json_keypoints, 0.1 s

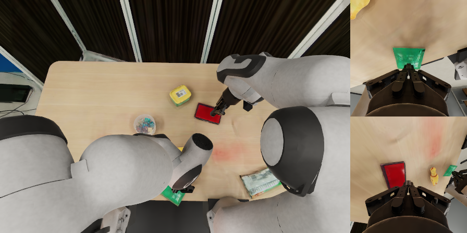R 421 -192 84, -24 43 -87, -89 25 38, 1. L 94 -25 36, -40 23 -89, -51 -86 1, 1. Camera 77 -16 898, 37 0 -93, 2 -100 1
{"right": {"points": [450.0, -243.4, 188.1, 430.2, -195.0, 79.6, 411.2, -189.6, 87.6]}, "left": {"points": [141.7, -53.3, 142.4, 88.1, -34.4, 36.1, 99.1, -16.1, 36.0]}}

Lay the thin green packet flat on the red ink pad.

{"right": {"points": [450.2, -243.4, 188.0, 429.7, -194.8, 79.7, 411.7, -189.7, 87.3]}, "left": {"points": [142.3, -55.3, 139.1, 89.7, -35.9, 32.5, 100.1, -18.7, 32.4]}}
